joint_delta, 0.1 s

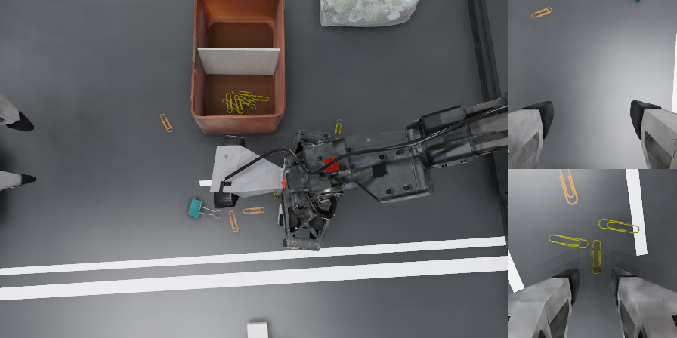R joints 3 21 17 0 53 15, -34 -71 33, 0 2 -100, 98 -17 0, 23. L joints 7 -51 57 -3 53 3, 18 257 184, 3 -51 -86, -100 -8 1, 56. Camera -130 6 714, 21 -2 -98, -6 -100 1

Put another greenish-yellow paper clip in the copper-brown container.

R501516499500501503501 L500500500500500500501
